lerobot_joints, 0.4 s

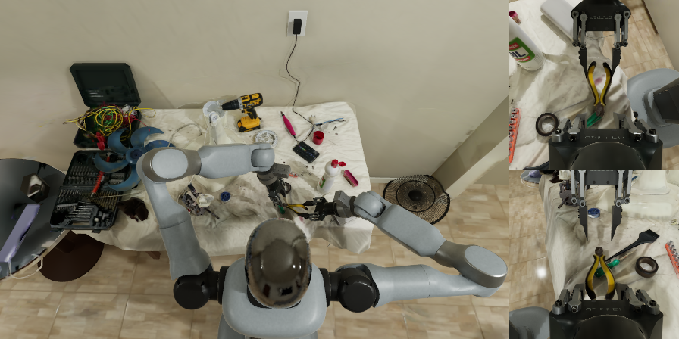R joints -122 -8 68 127 61 -20 -30, 349 -128 90, 23 71 -67, 95 -31 0, 47. L joints 117 72 -76 -102 -78 24 44, 374 -51 125, -11 -33 -94, -95 31 0, 42. Camera -160 33 1273, 51 3 -86, 2 -100 -2
{"right_j1.pos": -122.3, "right_j2.pos": -8.4, "right_j3.pos": 67.9, "right_j4.pos": 126.7, "right_j5.pos": 61.1, "right_j6.pos": -19.9, "right_j7.pos": -30.1, "right_grip.pos": 46, "left_j1.pos": 117.5, "left_j2.pos": 72.0, "left_j3.pos": -76.4, "left_j4.pos": -101.7, "left_j5.pos": -78.4, "left_j6.pos": 23.8, "left_j7.pos": 44.5, "left_grip.pos": 41}

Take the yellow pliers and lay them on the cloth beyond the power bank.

{"right_j1.pos": -122.3, "right_j2.pos": -8.4, "right_j3.pos": 67.9, "right_j4.pos": 126.7, "right_j5.pos": 61.1, "right_j6.pos": -19.9, "right_j7.pos": -30.1, "right_grip.pos": 1, "left_j1.pos": 115.4, "left_j2.pos": 59.3, "left_j3.pos": -71.2, "left_j4.pos": -102.8, "left_j5.pos": -78.9, "left_j6.pos": 24.2, "left_j7.pos": 41.4, "left_grip.pos": 41}
